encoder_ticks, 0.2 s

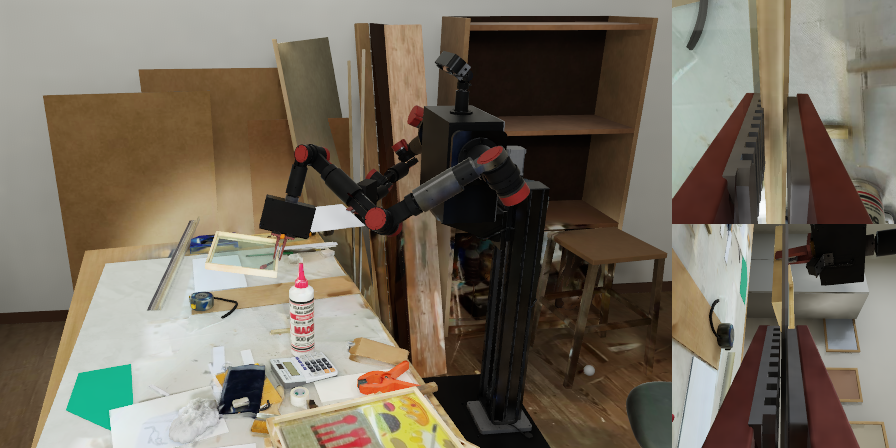R joints 114 -34 -142 -120 20 -3 -58, 313 -150 189, 59 81 -1, 0 1 100, 2. L joints -144 -103 133 -70 -13 111 47, 563 192 182, 27 10 -96, -96 5 -26, 7. Camera 570 1776 849, -10 -93 -34, -99 11 0
3344,1664,434,684,2275,2016,1387,2,411,871,3556,1249,1899,3311,2584,7

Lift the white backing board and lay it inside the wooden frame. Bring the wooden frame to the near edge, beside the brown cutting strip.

3361,1696,443,655,2293,2021,1401,0,389,855,3554,1245,1895,3340,2569,0
